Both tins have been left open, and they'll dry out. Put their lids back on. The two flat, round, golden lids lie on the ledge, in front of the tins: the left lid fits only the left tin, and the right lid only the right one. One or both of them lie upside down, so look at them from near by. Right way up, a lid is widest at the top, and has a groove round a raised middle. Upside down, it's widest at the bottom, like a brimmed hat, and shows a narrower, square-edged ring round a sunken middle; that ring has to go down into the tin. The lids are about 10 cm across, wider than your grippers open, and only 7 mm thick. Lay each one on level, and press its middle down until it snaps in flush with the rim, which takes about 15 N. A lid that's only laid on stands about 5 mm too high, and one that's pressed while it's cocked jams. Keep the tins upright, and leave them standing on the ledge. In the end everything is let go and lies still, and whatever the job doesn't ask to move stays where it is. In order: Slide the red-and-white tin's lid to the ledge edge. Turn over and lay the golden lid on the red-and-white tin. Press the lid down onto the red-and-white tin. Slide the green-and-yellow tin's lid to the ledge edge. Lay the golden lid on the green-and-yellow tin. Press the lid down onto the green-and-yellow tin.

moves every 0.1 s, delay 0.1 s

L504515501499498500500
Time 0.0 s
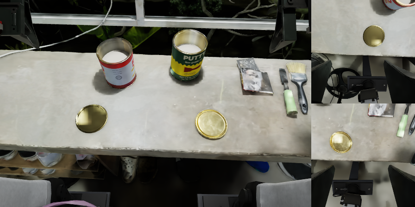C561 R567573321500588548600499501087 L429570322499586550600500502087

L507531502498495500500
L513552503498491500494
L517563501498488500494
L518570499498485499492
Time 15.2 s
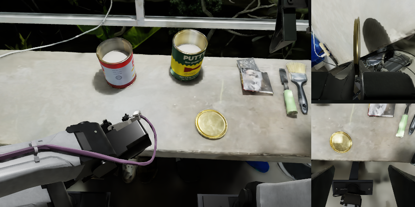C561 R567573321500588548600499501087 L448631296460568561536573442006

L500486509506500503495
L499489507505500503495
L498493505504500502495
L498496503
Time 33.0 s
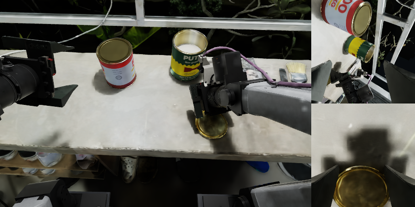C561 R540646324486586549597501526073 L449591322511557581507418557087

R498499467492495498500
R498499470493495498500
R498498474495495499500
R498498479496495499500
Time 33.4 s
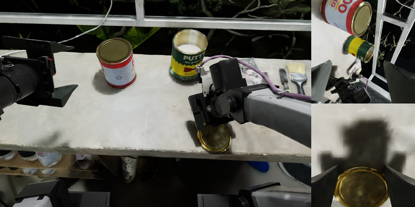C561 R540647313487591540596500529073 L449591322511557581507418557087

R498498487498496499500
R498498490498497499500
R499497489498497500500
R499497489498497500500
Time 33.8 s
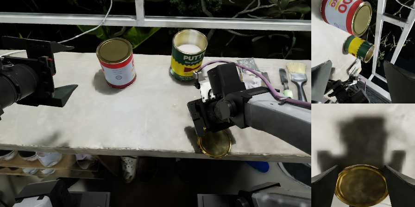C561 R539647308488592536595500532073 L449591322511557581507418557087

R499497490499497500500
R498497490499497500500
R499497490499497500500
R499496492499497500500
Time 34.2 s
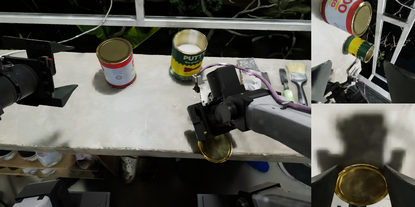C561 R539647305488593533594500534073 L449591322511557581507418557087

R499496495
R499497498
R499497499
R499497499
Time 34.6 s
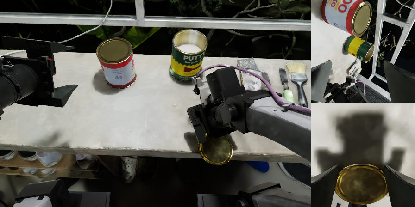C561 R539647303488594532594501534073 L449591322511557581507418557087

R499497499
R499497499
R499497500
hold
hold
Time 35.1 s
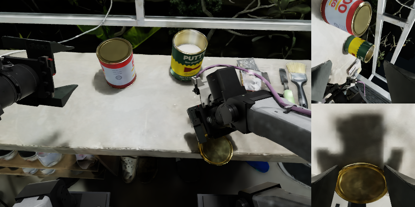C561 R539646303488594533594500535073 L449591322511557581507418557087

hold
hold
R496494509503500501500
R494488519507500502500
R492476525510500503500
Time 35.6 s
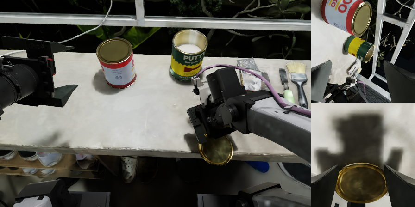C561 R539646303487594533593500536073 L449591322511557581507418557087

R491464530513500504500
R492462518512497496493
R494468502510495488493
R498478491508494481492
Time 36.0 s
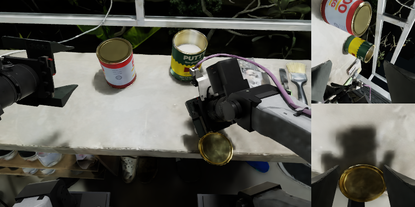C561 R535638305486591539591496542066 L449591322511557581507418557087

R503482492510495477500
R505485491511496474493
R506487490512497473495
R506489488513498472493
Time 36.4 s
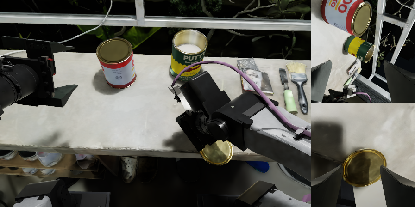C561 R534636297500591541580475554059 L449591322511557581507418557087

R506491488514498472495
R506493488515498472492
R504493488516498473495
R501493488517498474493
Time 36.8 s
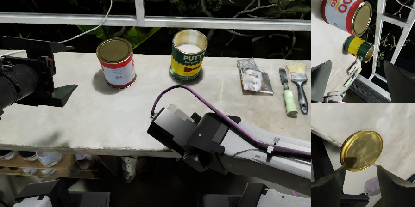C561 R536635288522585548559449562050 L449591322511557581507418557087

R497493489517498477495
R492497494517499485495
R489502498516500492500
R490505503513501498500
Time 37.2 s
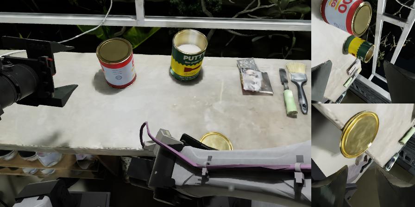C561 R537636281541571558535430562043 L449591322511557581507418557087

R491506506510502501500
R492503508508502503500
R494501507506501502500
R495499507506501501500
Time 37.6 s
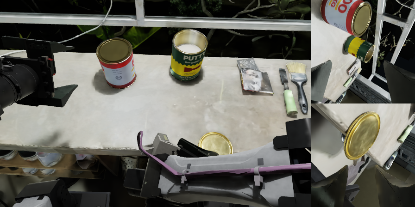C561 R537638281542567561534426558042 L449591322511557581507418557087

R495499507505501501500
R495499507505501501500
R495499506505500501500
R496498506504500501500
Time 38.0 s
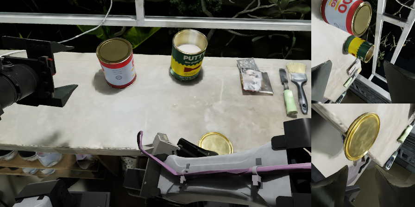C561 R537638281542566562534425557042 L449591322511557581507418557087

R496498504503500501500
R497499503
R498500502
hold
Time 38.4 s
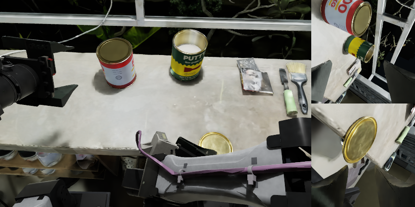C561 R536638282542565564535424555042 L449591322511557581507418557087

hold
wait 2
R500506499
R500512498
R503515498
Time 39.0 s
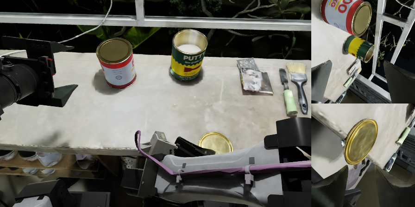C561 R534639283541565564536424554042 L449591322511557581507418557087

R506516497
R511516498499501497500
R515515499499501496500
R515510499499500496500
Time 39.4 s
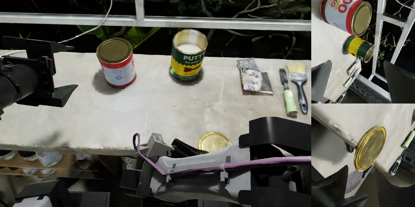C561 R533644283539565565538424554042 L449591322511557581507418557087

R516506501499500496500
R516505504499500495500
R516504505499500495500
R517504505498499495500
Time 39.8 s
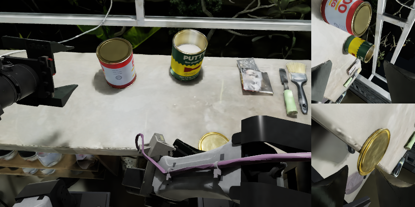C561 R533646284539566565539425553042 L449591322511557581507418557087

R517504504498499494500
R517503504498499494500
R515502503498498495500
R515501500498498495500
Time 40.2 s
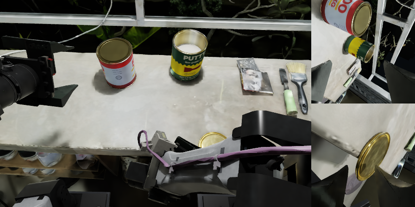C561 R535648286540566564539425553042 L449591322511557581507418557087

R513500499498499495500
R511499499499499496500
R510499499499500497500
R510500498499500497500
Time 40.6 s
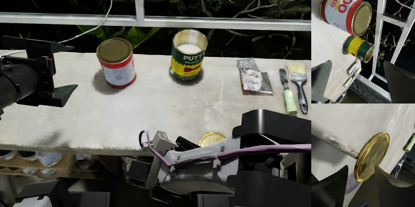C561 R536648286540565564537424554042 L449591322511557581507418557087

R508500498
R505500499
R502499500
hold
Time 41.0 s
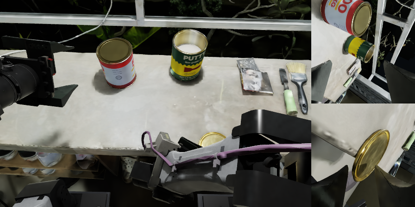C561 R538648286542565564535424554042 L449591322511557581507418557087

hold
hold
hold
hold
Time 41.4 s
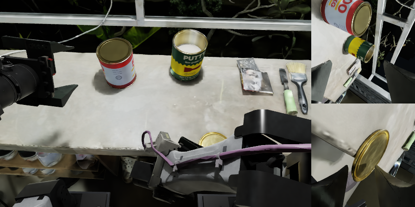C561 R538648286541565564535424554042 L449591322511557581507418557087

R500500500500500500460
R500500500500500500460
R500500500500500500478
R500503497498500501487
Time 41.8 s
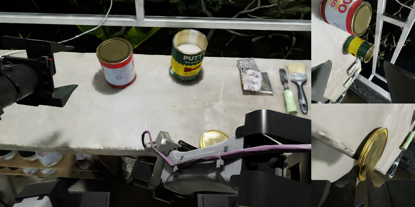C561 R538647287542563565534423553014 L449591322511557581507418557087

R500503497498501501487
R500503497498501500487
R499496497
R499489496
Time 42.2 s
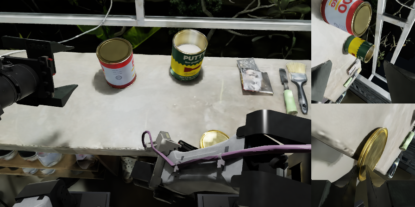C561 R539647287542563565534423553014 L449591322511557581507418557087

R499478501
R497471506499501504490
R498468513500500505489
R501468517500499503491
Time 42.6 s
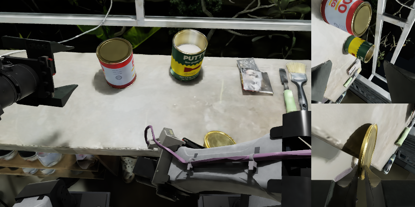C561 R541640287543564564535423554009 L449591322511557581507418557087

R500466519500498501492
R497463520500497499493
R494472516501497499494
R494482511501497498495
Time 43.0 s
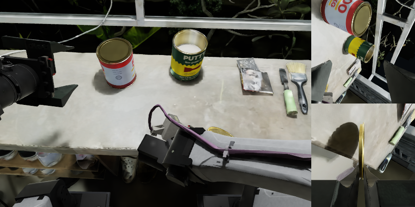C561 R542631291542566562538425554006 L449591322511557581507418557087

R496489507501497498495
R496491506502498499495
R495491506503498499495
R495491506503499500495
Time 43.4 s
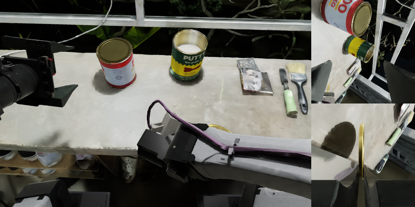C561 R542630292542567562536425556006 L449591322511557581507418557087

R496492505
R498494504
R499497502
R500498502
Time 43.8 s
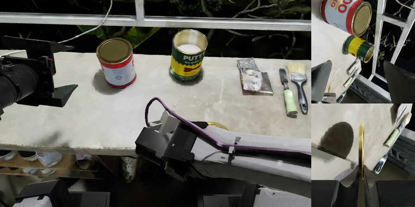C561 R541628293541566563536425555006 L449591322511557581507418557087

hold
hold
hold
hold
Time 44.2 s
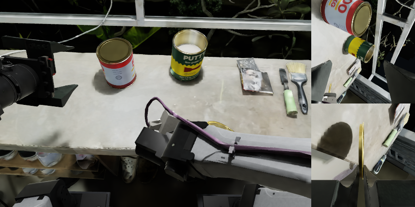C561 R541628293541565564535424554006 L449591322511557581507418557087

R499492510502496500495
R499484520505492500495
R500470536509484498495
R503460546512479494495
R509456549511475488495
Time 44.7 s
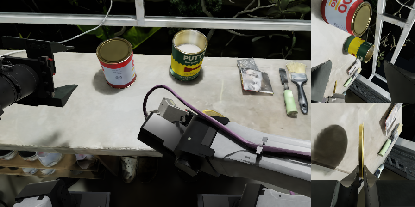C561 R538621302530561574540422548006 L449591322511557581507418557087

R515460546509473480495
R512467546506470476495
R504474547504467476495
R492484551505464478495
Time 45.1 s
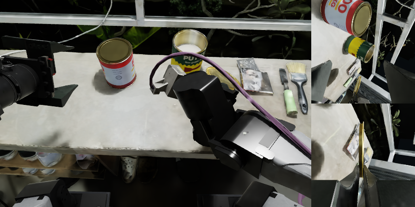C561 R542602321517539590532411533006 L449591322511557581507418557087

R482492555506461480495
R470508558507459482495
R459524559507457483495
R455537550504460486495
